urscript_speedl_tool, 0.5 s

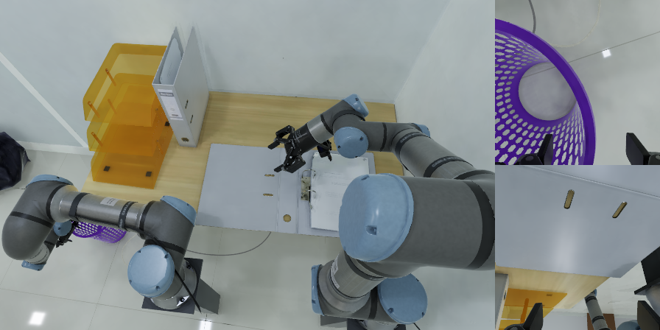R 36 838 500, -75 65 -14, 18 -1 -98, 87. L -953 1423 443, 5 100 8, -43 10 -90, 69. Camera 992, -5 87 50, 100 5 0

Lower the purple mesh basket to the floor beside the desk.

speedl(in_tool([0.000, 0.000, 0.000, 0.00, 0.00, 0.00]), a=5) # right
rq_move(0) # right
speedl(in_tool([-0.001, 0.000, -0.059, 0.00, 0.01, 0.00]), a=5) # left
rq_move(0) # left
